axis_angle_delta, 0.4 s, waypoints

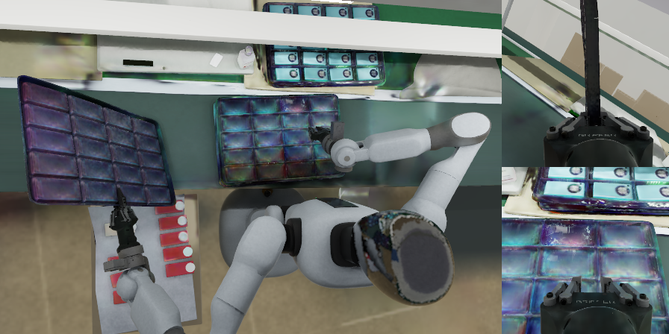R 388 -72 133, 48 3 -88, 7 -100 0, 30. L 132 652 297, 96 24 -16, 29 -82 50, 13. Camera 124 387 1376, 8 -16 -98, -1 -99 15

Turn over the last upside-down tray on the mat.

right position: 2.2 -11.5 1.0; rotation: -0.08 0.31 -0.95 0.6; gripper: 3.1
left position: -0.1 0.2 2.6; rotation: 0.99 0.10 -0.08 20.5; gripper: 0.0
